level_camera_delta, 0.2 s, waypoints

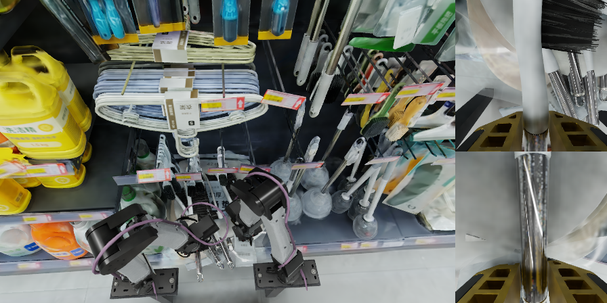R 83 1096 362, 6 97 22, 90 -15 40, 21. L -115 1012 288, 2 97 23, 98 -7 20, 21. Camera 1245, 0 82 57, 100 0 0

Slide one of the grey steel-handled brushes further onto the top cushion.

R499503498500499500479 L500500500500501500479
